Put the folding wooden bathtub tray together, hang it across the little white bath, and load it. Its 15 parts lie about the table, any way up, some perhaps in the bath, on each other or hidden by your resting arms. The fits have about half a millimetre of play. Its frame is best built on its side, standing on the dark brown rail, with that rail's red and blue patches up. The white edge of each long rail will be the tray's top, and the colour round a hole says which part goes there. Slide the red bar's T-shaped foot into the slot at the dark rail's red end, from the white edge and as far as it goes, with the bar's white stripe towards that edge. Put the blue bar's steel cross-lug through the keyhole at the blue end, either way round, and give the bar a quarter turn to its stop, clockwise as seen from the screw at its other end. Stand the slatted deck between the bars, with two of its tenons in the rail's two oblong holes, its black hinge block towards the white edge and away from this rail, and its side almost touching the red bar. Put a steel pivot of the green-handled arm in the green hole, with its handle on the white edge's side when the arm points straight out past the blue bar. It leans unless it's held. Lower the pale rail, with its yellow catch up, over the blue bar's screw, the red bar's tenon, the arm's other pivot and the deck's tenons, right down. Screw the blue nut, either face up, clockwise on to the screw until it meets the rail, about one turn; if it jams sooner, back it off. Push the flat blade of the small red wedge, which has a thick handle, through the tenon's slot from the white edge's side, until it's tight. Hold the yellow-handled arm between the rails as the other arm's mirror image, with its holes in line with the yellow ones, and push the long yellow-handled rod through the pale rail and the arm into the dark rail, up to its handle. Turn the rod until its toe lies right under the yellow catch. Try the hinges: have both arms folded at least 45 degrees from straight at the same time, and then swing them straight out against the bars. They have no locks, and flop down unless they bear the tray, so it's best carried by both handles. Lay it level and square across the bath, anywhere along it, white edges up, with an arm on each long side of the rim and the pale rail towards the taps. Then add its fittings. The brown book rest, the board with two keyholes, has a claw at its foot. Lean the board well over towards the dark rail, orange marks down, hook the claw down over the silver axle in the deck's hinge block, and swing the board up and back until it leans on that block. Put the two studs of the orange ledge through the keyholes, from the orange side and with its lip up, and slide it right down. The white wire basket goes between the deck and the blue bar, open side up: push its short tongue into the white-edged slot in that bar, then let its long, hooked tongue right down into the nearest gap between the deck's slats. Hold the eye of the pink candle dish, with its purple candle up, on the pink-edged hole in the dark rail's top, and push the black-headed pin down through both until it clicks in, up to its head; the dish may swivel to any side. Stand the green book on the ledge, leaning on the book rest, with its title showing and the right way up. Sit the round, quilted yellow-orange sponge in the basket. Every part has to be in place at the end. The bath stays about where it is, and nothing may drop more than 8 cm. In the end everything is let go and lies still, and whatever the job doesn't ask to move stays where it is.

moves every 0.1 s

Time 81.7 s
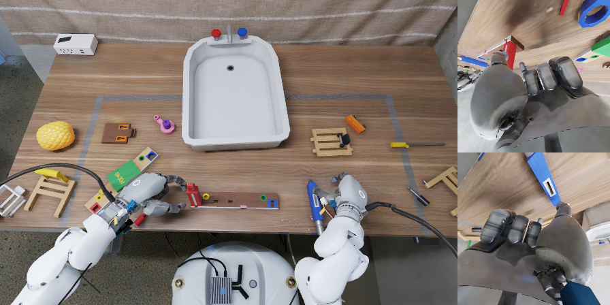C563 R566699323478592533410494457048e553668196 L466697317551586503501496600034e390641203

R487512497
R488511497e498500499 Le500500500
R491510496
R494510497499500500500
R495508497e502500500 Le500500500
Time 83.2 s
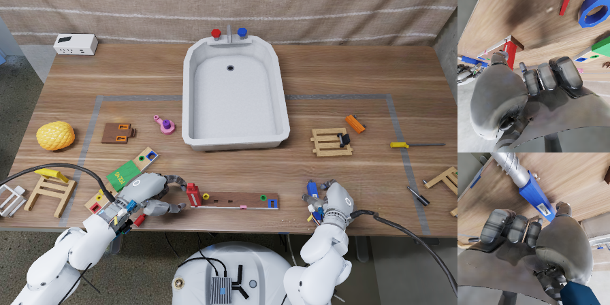C563 R560708322477592533410493456048e553667193 L466697317551586503501496600034e390641203

R501504498
R501503498
R500502498
R500502498
R500502499
R501502499
R500502499
R500501499
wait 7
R500502499
R500502498
R500501498499500500460
R500500499499500500460
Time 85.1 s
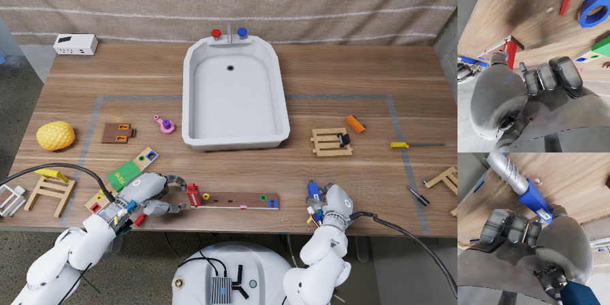C563 R560710321477592532410493457021e553667193 L466697317551586503501496600034e390641203

R500499501500500500482
R499499502501500500490
R499499501501500500490
R500500501500500500490
hold
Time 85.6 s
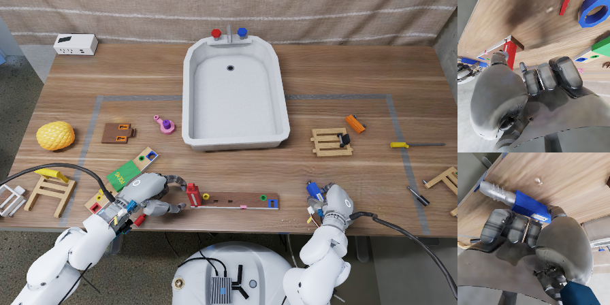C563 R561710321478592532410493457013e553667193 L466697317551586503501496600034e390641203

hold
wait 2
R498485499501497498490 L499478503499499499500
R497471497502495495490 L499456506498499498500
R496473499503492493490 L500448508500499499500
R493485499503490492490 L500455507500498500500
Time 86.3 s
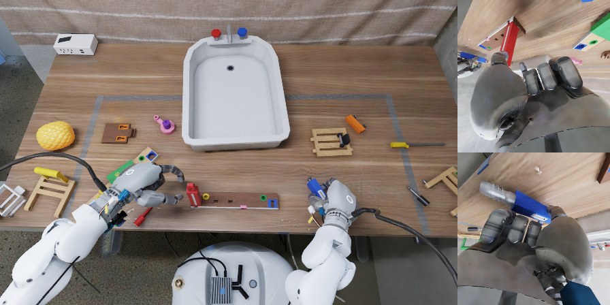C563 R560702320482593532414500450013e557667192 L466683319553585501499499600034e387638203

R494492497503490491490e512497489 L501461505499498499500
R497495498502494494490e505498491 L501476504
R497496497501494494490 L503476505500499499500
R497495498502492492490 L507470506498499499500
R495494498503490491490 L509460509500499498500
